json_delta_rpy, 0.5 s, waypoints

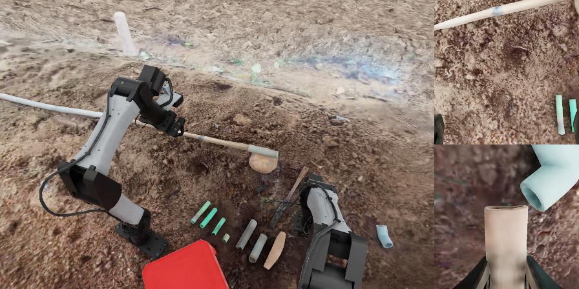R 280 -245 442, -3 -31 -95, 15 -94 30, 28. L 278 313 670, 45 1 -89, 2 -100 -1, 98. Camera -143 -142 1254, 56 35 -75, 53 -85 0

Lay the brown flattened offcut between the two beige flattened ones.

{"right": {"position": {"x": -65.4, "y": 24.4, "z": 12.0}, "rotation": {"roll": 13.9, "pitch": -2.1, "yaw": -6.0}, "grip": 0.22}, "left": {"position": {"x": 0.0, "y": -0.3, "z": 0.3}, "rotation": {"roll": -0.1, "pitch": -0.1, "yaw": 0.0}}}
